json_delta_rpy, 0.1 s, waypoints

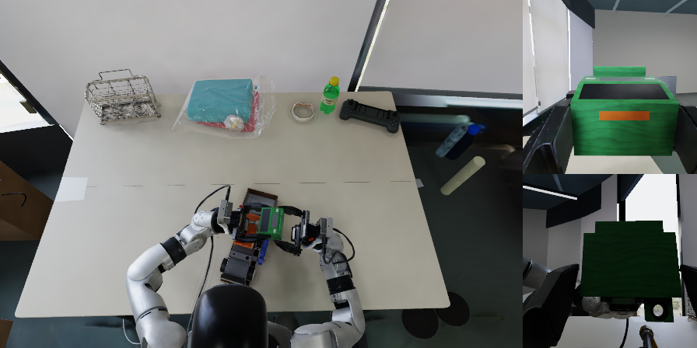R 265 -91 248, 11 80 59, 99 -15 2, 78. L 268 -64 256, -16 -91 38, -99 16 -2, 64. Camera -5 -37 995, 48 -2 -88, -3 -100 1

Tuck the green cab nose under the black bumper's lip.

{"right": {"position": {"x": 0.0, "y": -1.8, "z": -1.2}, "rotation": {"roll": -0.8, "pitch": 0.4, "yaw": -0.3}, "grip": 0.95}, "left": {"position": {"x": 2.0, "y": 2.0, "z": 4.0}, "rotation": {"roll": -1.1, "pitch": -0.4, "yaw": -0.2}, "grip": 0.28}}
